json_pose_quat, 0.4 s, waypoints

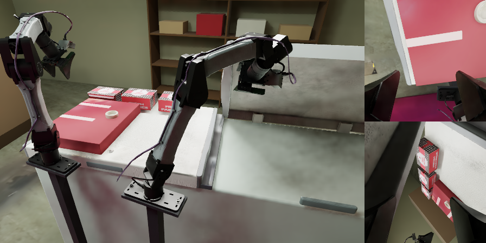R 409 -405 318, 73 29 -62, -63 -6 -78, 81. L 268 389 282, 46 -2 -89, -1 -100 1, 86. Camera -477 -523 603, 81 33 -48, 38 -93 1
{"right": {"position": [0.409, -0.405, 0.318], "rotation": [0.384, -0.696, 0.568, -0.211], "gripper": 0.081}, "left": {"position": [0.268, 0.389, 0.282], "rotation": [0.007, 0.972, -0.003, 0.234], "gripper": 0.086}}

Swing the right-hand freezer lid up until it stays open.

{"right": {"position": [0.450, -0.373, 0.382], "rotation": [0.505, -0.682, 0.481, -0.221], "gripper": 0.087}, "left": {"rotation": [0.008, 0.972, -0.003, 0.235], "gripper": 0.087}}
